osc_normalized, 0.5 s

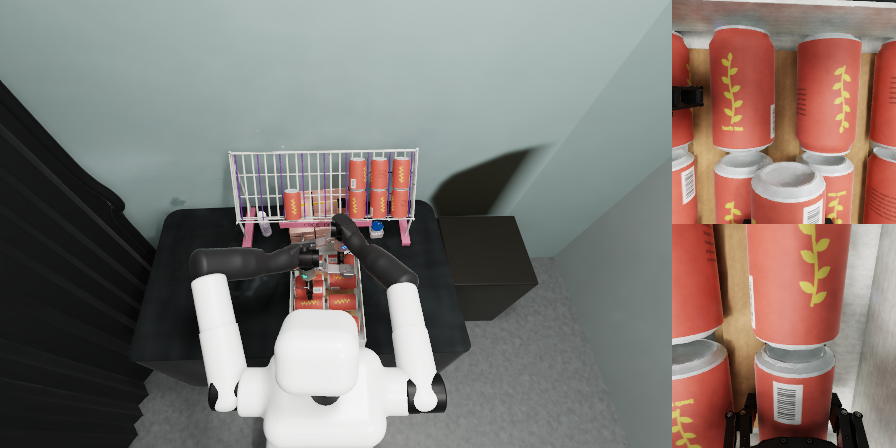R 537 -36 40, 0 0 -100, 100 5 0, 65. L 399 77 85, -1 0 -100, -100 -4 1, 65. Camera -101 -23 1324, 54 0 -84, 1 -100 0

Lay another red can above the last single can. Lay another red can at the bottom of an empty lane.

[0.004, 0.005, 0.122, 0.000, 0.000, 0.000, -0.41, 0.002, 0.006, 0.110, 0.011, -0.002, -0.010, -0.39]
